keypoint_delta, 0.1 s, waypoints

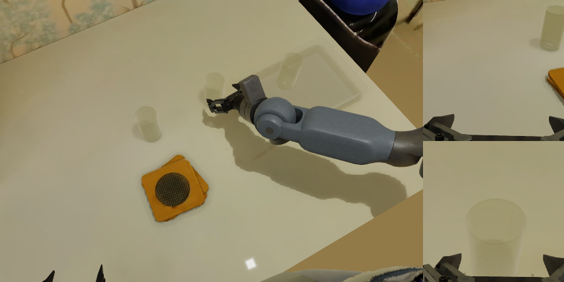R 25 896 562, -42 65 64, 84 0 55, 91. L -296 817 57, -9 59 80, 99 -1 11, 103. Camera 971, 0 91 41, 100 0 0

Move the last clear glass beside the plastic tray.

R518462464494498496500500503
